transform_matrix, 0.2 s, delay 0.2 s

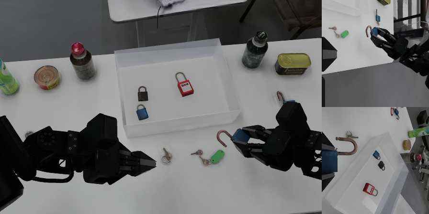R 418 -174 170, 54 58 -62, 72 -69 -2, 35. L 350 61 256, -3 -83 -56, -100 3 0, 0. Camera 142 55 870, 48 -5 -88, -11 -99 0
right matrix: 0.434 0.723 0.537 0.418 0.438 -0.690 0.576 -0.174 0.787 -0.015 -0.616 0.170; gripper: 0.035
left matrix: -0.021 -0.999 -0.026 0.350 -0.559 0.033 -0.828 0.061 0.829 -0.003 -0.560 0.256; gripper: 0.000

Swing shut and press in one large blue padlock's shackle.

right matrix: 0.108 0.974 0.197 0.395 0.477 -0.225 0.850 -0.067 0.872 0.002 -0.489 0.218; gripper: 0.023
left matrix: -0.022 -0.999 -0.024 0.350 -0.559 0.032 -0.828 0.060 0.829 -0.005 -0.560 0.256
